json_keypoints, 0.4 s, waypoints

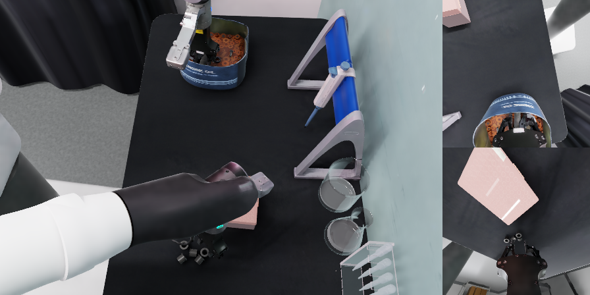R 478 -81 63, -10 -11 -99, 73 -68 0, 27. L 400 402 100, 0 1 -100, -98 18 0, 31. Camera 533 -286 888, -6 48 -88, 99 12 0
{"right": {"points": [490.2, -67.9, 181.6, 460.9, -65.1, 62.9, 495.6, -97.4, 63.0]}, "left": {"points": [400.4, 400.5, 220.3, 375.3, 406.5, 100.4, 425.0, 397.3, 100.2]}}

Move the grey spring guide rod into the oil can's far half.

{"right": {"points": [489.0, -67.3, 181.7, 461.0, -65.2, 62.7, 495.4, -97.5, 63.4]}, "left": {"points": [400.3, 399.6, 210.6, 376.2, 404.6, 90.6, 424.8, 395.7, 90.6]}}
